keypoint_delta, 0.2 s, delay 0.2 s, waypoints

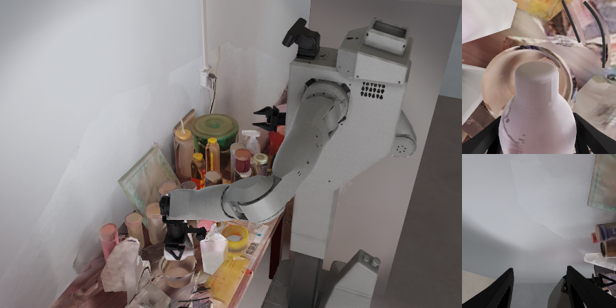R 106 1002 1731, -97 -13 -22, -9 97 -21, 48. L -184 1223 1176, 6 100 -2, -11 -1 -99, 60. Camera 1373, 0 56 83, 100 0 0

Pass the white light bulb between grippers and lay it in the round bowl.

R500500499499503501499494502 L498512501495500508497500496
